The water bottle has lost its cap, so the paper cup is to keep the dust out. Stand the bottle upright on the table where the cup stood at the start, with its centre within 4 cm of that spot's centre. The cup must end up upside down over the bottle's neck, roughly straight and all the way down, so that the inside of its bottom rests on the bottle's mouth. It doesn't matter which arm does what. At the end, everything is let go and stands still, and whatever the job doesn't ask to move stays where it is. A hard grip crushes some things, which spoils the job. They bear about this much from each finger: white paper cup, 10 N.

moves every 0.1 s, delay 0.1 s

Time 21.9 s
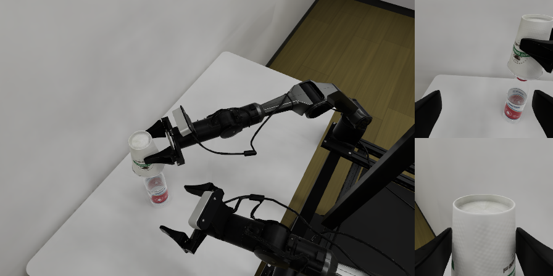C555 R460658348407502464464500593066 L483657311416533542545500590098

R500540500
R499546500
R498549501
R498550501
R499542502
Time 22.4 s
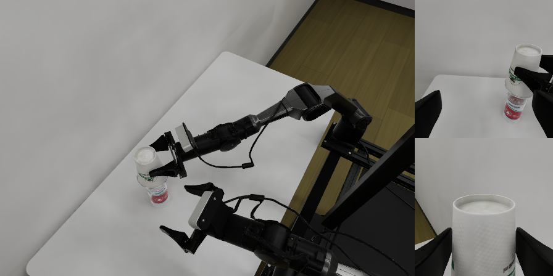C555 R461678347407503463463499593066 L483657311416533542545500590098

R499534502
R499521502
R499512502
R500507502
R500504502
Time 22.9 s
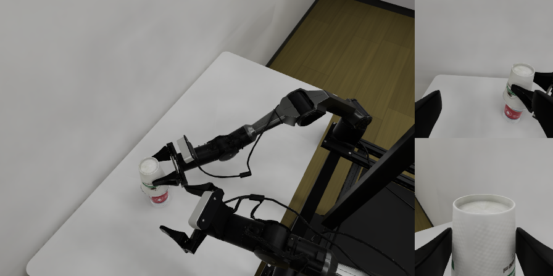C555 R461688347407502463463499593066 L483657311416533542545500590098

R500503502
R499503502
R499502502499502500534
R500502502499502500534
R504501503499501500521
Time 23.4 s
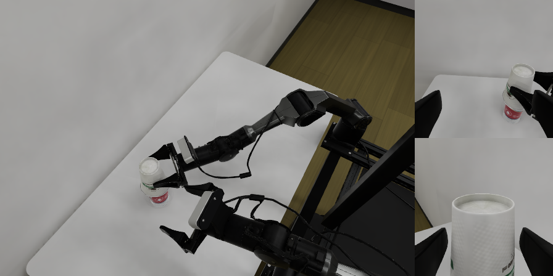C555 R461688348407502464464500593096 L483657311416533542545500590098

R508500503
R525494509
R540483515
R551475520498501503500
R556472522498501504500
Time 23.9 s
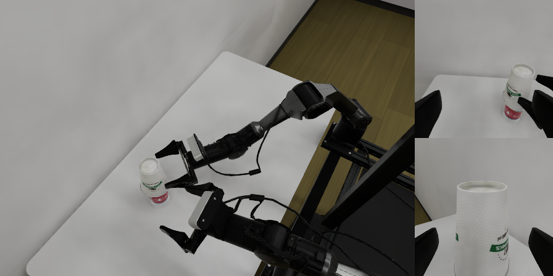C555 R472688352407504464464500593099 L483657311416533542545500590098

R545477518498501503500
R533483513
R517488507
R508493504
R503495502
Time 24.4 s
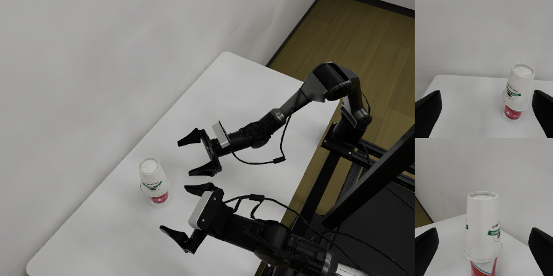C555 R485682357407502464464500593099 L483657311416533542545500590098

R501495501
R501495501
R501495501
R501496501
R501497500
hold
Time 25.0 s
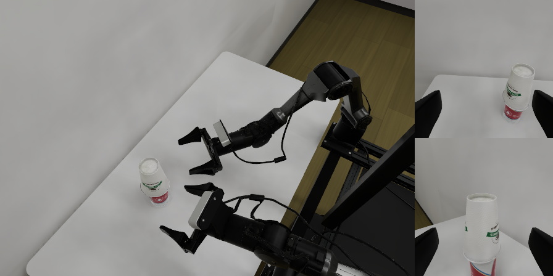C555 R485681358406501465465501594099 L483657311416533542545500590098

hold
hold
hold
hold
hold
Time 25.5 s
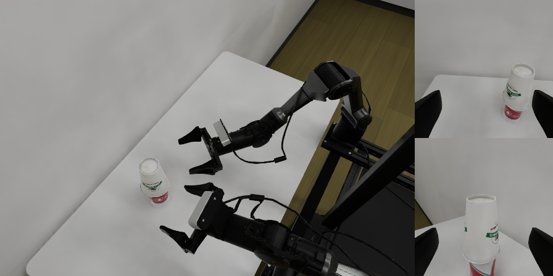C555 R485681358406501465465501594099 L483657311416533542545500590098

hold
hold
hold
hold
hold
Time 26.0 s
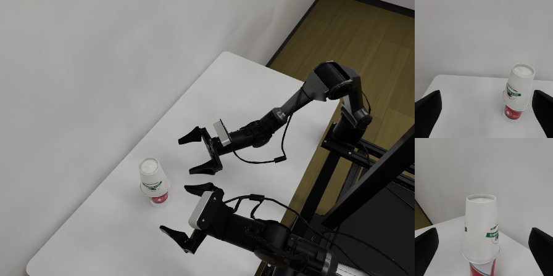C555 R485681358406501465465501594099 L483657311416533542545500590098

hold
hold
hold
hold
hold
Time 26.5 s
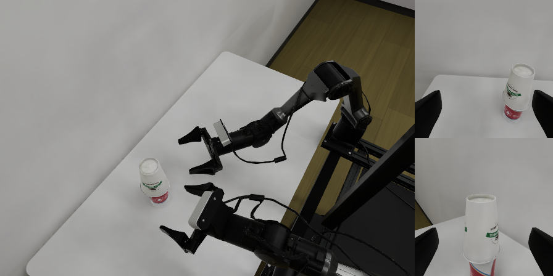C555 R485681358406501465465501594099 L483657311416533542545500590098

done
